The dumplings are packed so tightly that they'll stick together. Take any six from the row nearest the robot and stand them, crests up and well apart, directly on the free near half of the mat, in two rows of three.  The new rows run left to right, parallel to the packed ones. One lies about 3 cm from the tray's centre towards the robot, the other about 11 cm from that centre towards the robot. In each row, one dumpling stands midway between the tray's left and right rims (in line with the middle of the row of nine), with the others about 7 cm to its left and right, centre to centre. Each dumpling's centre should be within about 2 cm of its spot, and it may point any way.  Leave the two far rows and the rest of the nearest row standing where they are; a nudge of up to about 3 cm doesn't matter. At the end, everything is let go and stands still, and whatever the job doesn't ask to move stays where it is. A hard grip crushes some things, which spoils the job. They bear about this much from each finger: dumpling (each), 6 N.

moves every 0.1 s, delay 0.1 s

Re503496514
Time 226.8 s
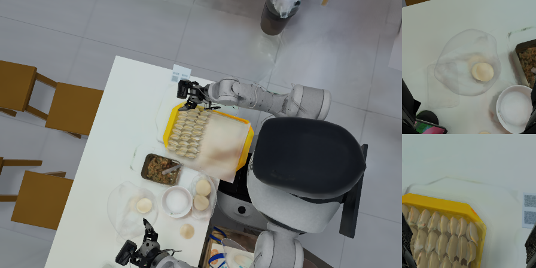C581 R474789341417556509511501599121e598786328 L437755202430556544552498585120e540765148

Re506492528
Re506489535
Re505487535
Re504485534
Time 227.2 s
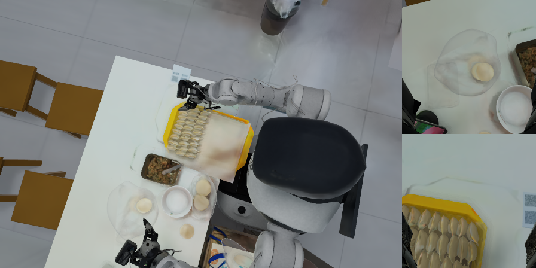C581 R474789341417555509512502599121e599783337 L437755202430556544552498585120e540765148

Re502483534
Re502480538
Re501476540
R501502501
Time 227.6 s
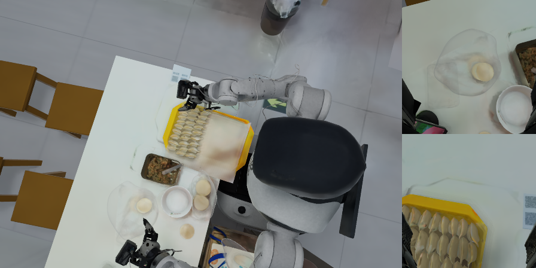C581 R474789340417555508511502599121e600779347 L437755202430556544552498585120e540765148

R502502502
R502502502
R501501501
hold
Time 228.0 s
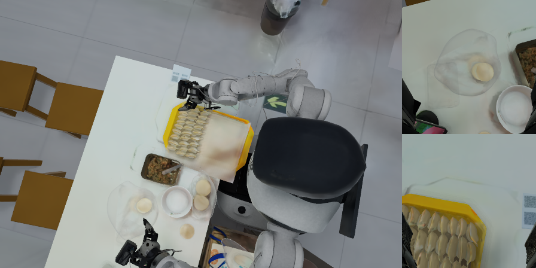C581 R474789340417555509511501599121e600776351 L437755202430556544552498585120e540765148

hold
hold
hold
hold
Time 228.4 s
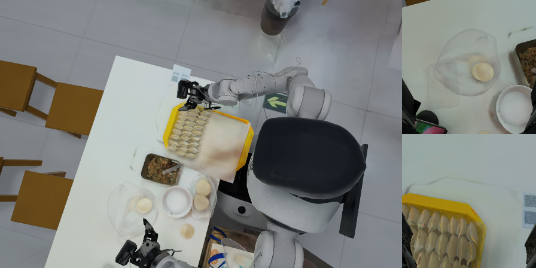C581 R474789340417556509511501599121e600775352 L437755202430556544552498585120e540765148

hold
hold
R507506495500500497460
R515513490499501495460
R525522482499501491460
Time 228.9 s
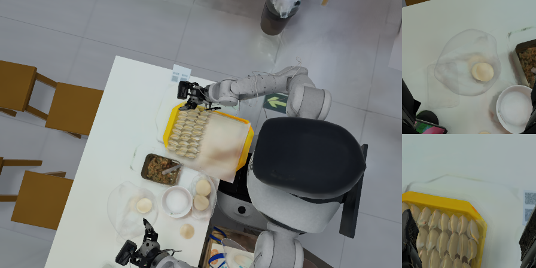C581 R477791339419558509512501599089e601775352 L437755202430556544552498585120e540765148

R531529478499502489460
R532531476498502488460
R532533475498501488460
R530534476498501488474
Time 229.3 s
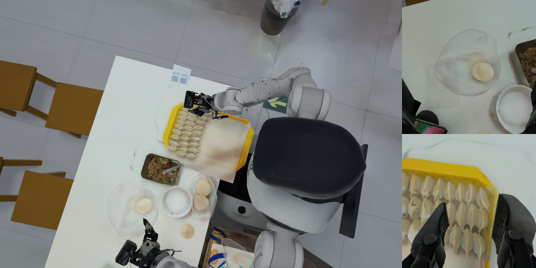C581 R487801332428569511516501599041e605775351 L437755202430556544552498585120e540765148

R530536477498501488488
R527539480498502488500
R526542482498502487500
R519538487498502489500
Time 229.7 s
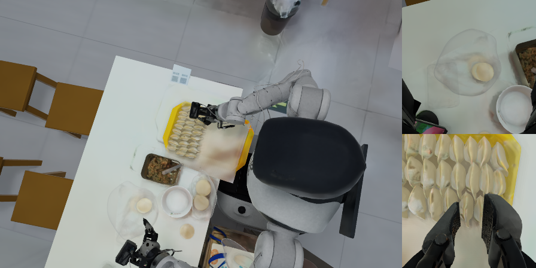C581 R500818322443581510518501598022e607776348 L437755202430556544552498585120e540765148

R512532492499501492500
R507524496500501494500
R504518498500501495500
R501509500
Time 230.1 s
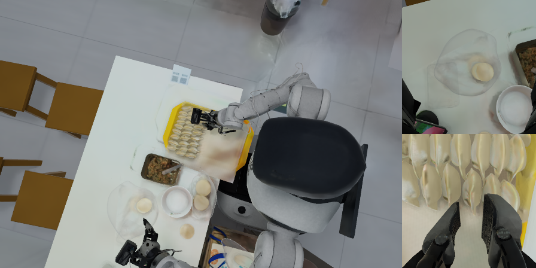C581 R503828320451586510520500598022e606778346 L437755202430556544552498585120e540765148

R500504501
hold
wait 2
R498508500
R496515500
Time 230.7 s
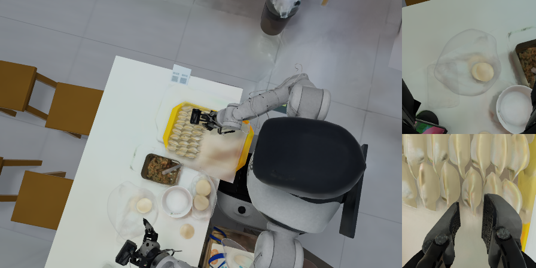C581 R503829320451587510520500598022e605779345 L437755202430556544552498585120e540765148

R495519500
R494518501
R495514501
R497510501
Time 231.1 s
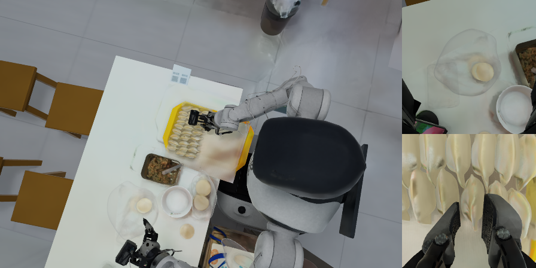C581 R500836321451587510520500598022e604780343 L437755202430556544552498585120e540765148

R498505500500500500493
R499503500500500500493
R500501499500500500495
hold
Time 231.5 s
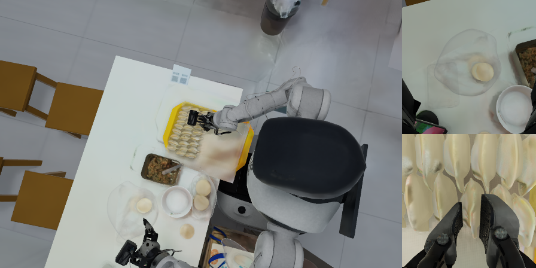C581 R500837321451587510520500598017e604780342 L437755202430556544552498585120e540765148

R504496499
R507491498
R511479498
R513471498
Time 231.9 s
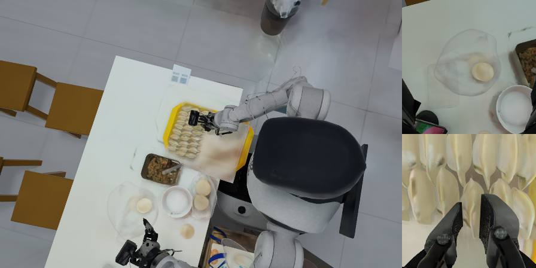C581 R503833320452587510520500598017e605779343 L437755202430556544552498585120e540765148

R507479499
R502493500
hold
hold
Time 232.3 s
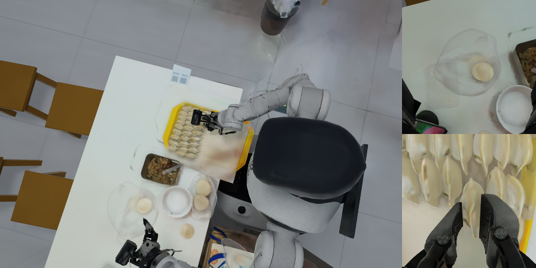C581 R504828319451587510520500598017e608777345 L437755202430556544552498585120e540765148

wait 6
R510499498
R521498495
R538500489
R549500486
R556504483e551477490
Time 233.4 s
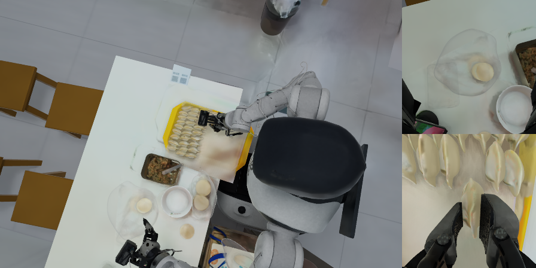C581 R517827317450586511521499598017e617773345 L437755202430556544552498585120e540765148

R557507482e553474485
R550514484
R542518488
R527518493e524486485
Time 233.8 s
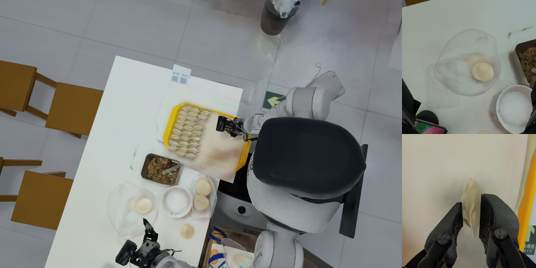C581 R534831311450586511521500598017e633765342 L437755202430556544552498585120e540765148

R518519495e517494482
R508514499
R505511499
R502506499499500499510
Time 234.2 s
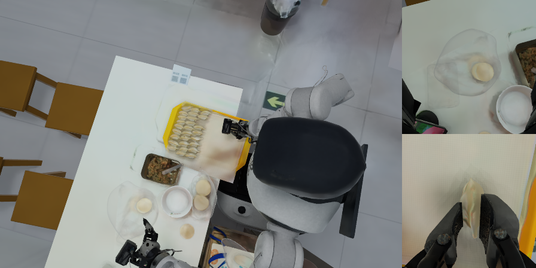C581 R539836310451586511520499598017e638762338 L437755202430556544552498585120e540765148

R501503499499500499510
R500501500500500500507e504500492
R500501499e504500492
R502501499
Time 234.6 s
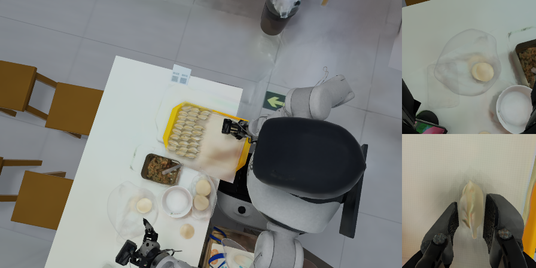C581 R538836310451586510520500598026e638762337 L437755202430556544552498585120e540765148

R502501499
hold
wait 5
R498491500
R497482501
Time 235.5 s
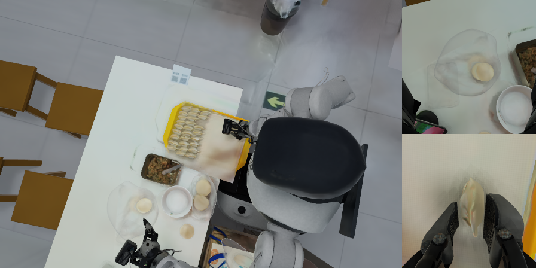C581 R539836310452587510520500598026e638763336 L437755202430556544552498585120e540765148

R481474502
R469472504
R453478505500499502500e468532494
R446488505500498503500e460535492
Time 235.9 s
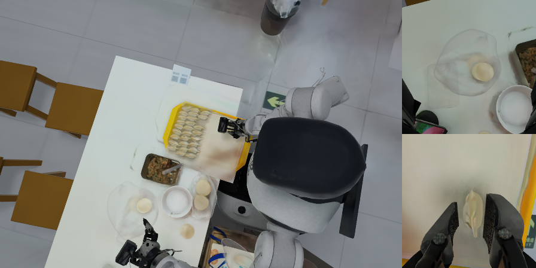C581 R530828310453588509519500598026e631769336 L437755202430556544552498585120e540765148

R443496508500498503500
R445500507
R452501507501499501500
R459500505500499501500
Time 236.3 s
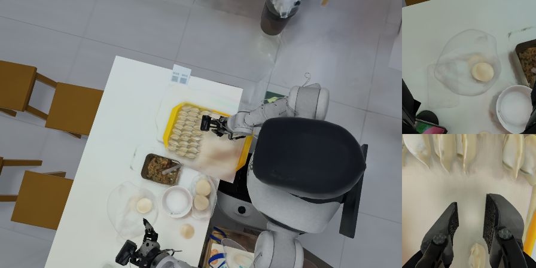C581 R510828313452587508516500599026e615780334 L437755202430556544552498585120e540765148

R469500503
R477500503500499501500
R488500501
R495499501
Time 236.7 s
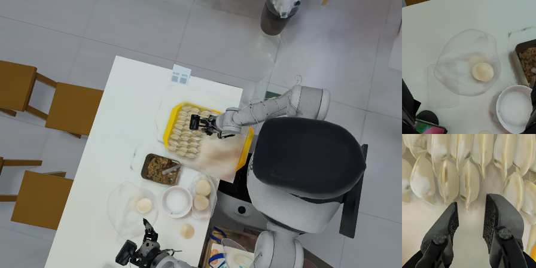C581 R501828314451587508515500599026e607783333 L437755202430556544552498585120e540765148

hold
hold
R495507500500501500500
R491515500
R491518500
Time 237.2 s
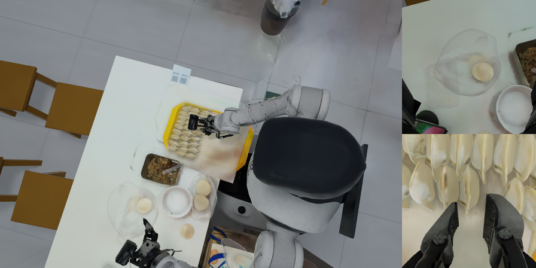C581 R499831314451587508516500599026e605784332 L437755202430556544552498585120e540765148

R492517501
R494512501
R496508500
R497504500500501501489
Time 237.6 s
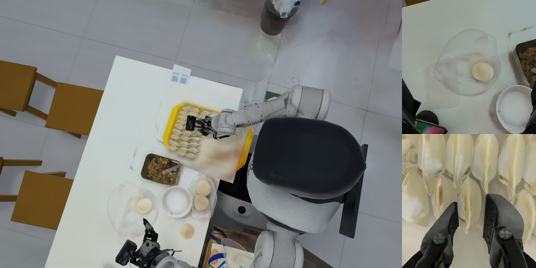C581 R497837314451587508516500599026e604785331 L437755202430556544552498585120e540765148

R498502500500501501489
R499500500500500500493
hold
R503495499
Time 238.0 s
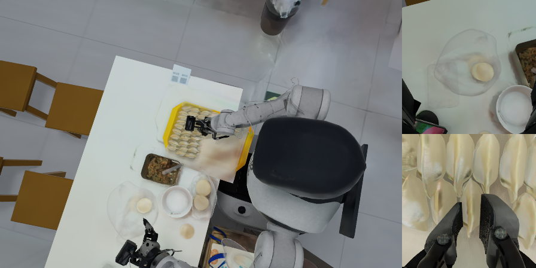C581 R497837314451587508516500599017e604785331 L437755202430556544552498585120e540765148

R506490499
R510479498
R513471498
R507479499e503496512
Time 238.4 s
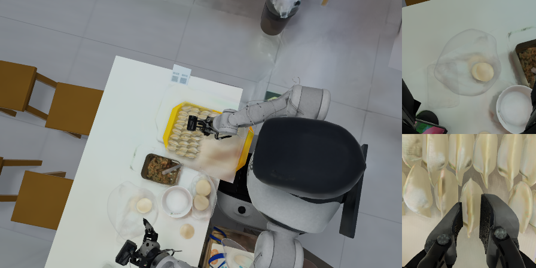C581 R501830313451587508516500599017e605784332 L437755202430556544552498585120e540765148

R502492500e499497509
hold
R499498500
R498498500
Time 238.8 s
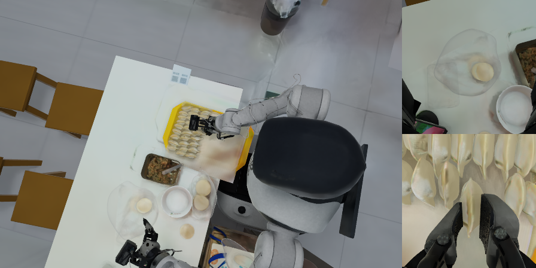C581 R501829314451587508516500599017e606783334 L437755202430556544552498585120e540765148

R498498500
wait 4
R509499502
R518498503
R532501506
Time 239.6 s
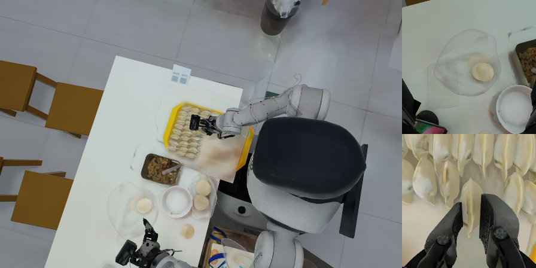C581 R504828314451587508516500599017e609781336 L437755202430556544552498585120e540765148

R540504507
R537514506
R529520505
R517520504
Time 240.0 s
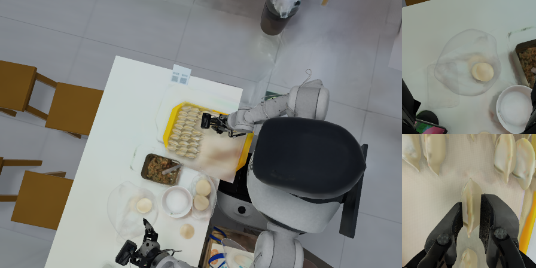C581 R516831316450586508516500599017e620776338 L437755202430556544552498585120e540765148

R510518503
R504512502
R503509501
R501505500500501500510
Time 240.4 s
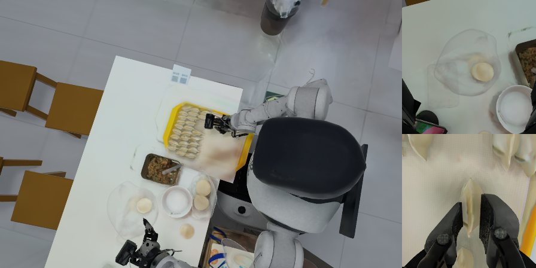C581 R519836316450586508516500599017e624774338 L437755202430556544552498585120e540765148

R501503500500500500510
R501501500500500499507
R502502501
hold
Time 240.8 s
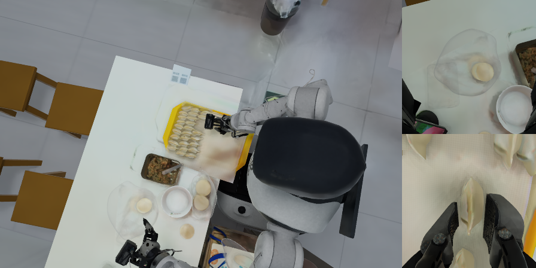C581 R519836316451587508516500599026e624774337 L437755202430556544552498585120e540765148

hold
hold
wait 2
R500492500
R499484500
